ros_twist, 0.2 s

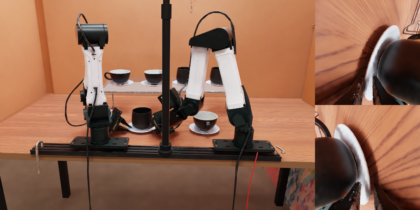R 176 78 16, 51 62 -59, -38 -46 -81, 15. L 191 182 17, 41 -71 -58, 32 -48 82, 15. Camera -806 8 443, 95 5 -31, 5 -100 0

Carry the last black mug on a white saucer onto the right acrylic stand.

right_twist: {linear: {x: 0.002, y: 0.002, z: 0.004}, angular: {x: 0.00, y: 0.00, z: 0.00}}
right_gripper: {position: 0.014}
left_twist: {linear: {x: 0.000, y: 0.000, z: -0.003}, angular: {x: -0.02, y: 0.00, z: -0.02}}
left_gripper: {position: 0.014}
